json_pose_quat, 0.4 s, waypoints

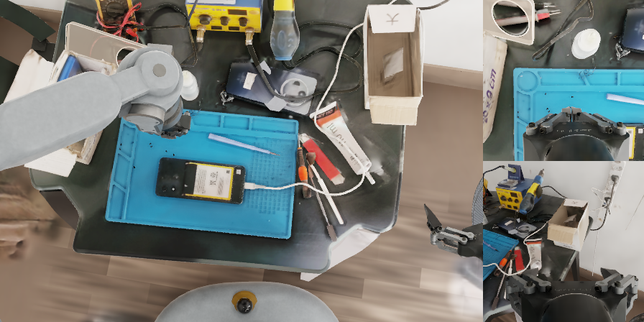R 295 -350 170, 77 20 -61, 26 -97 2, 102. L 446 132 40, 0 0 -100, -12 -99 0, 3. Camera 149 6 1152, 21 -1 -98, -3 -100 0
{"right": {"position": [0.295, -0.350, 0.170], "rotation": [0.050, -0.889, -0.121, -0.439], "gripper": 0.102}, "left": {"position": [0.446, 0.132, 0.040], "rotation": [0.001, -0.998, 0.060, -0.002], "gripper": 0.003}}

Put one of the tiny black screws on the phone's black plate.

{"left": {"position": [0.376, 0.043, 0.045], "rotation": [-0.003, -0.994, 0.106, 0.002], "gripper": 0.001}}
